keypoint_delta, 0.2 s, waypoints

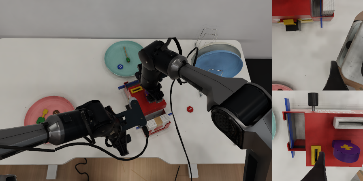R 56 680 333, -1 100 0, 41 0 -91, 67. L -27 656 177, 22 97 11, 39 2 -92, 38. Camera 854, 2 90 44, 100 -2 0

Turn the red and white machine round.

R502510501505501497499500504 L500500500499500504502500496
